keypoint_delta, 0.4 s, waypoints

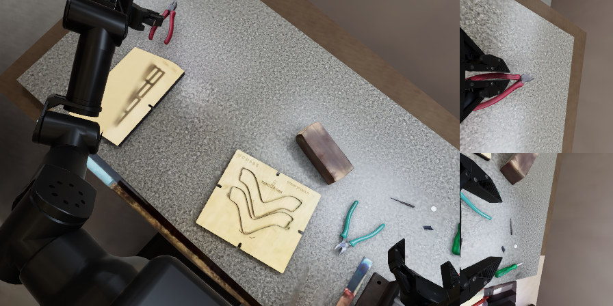R 462 776 -57, 39 59 71, 88 -3 -47, 103. L -227 861 633, 33 80 50, 84 0 -55, 14. Camera 930, 0 98 22, 100 0 0

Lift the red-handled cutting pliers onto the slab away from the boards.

L494535541488497512511497496
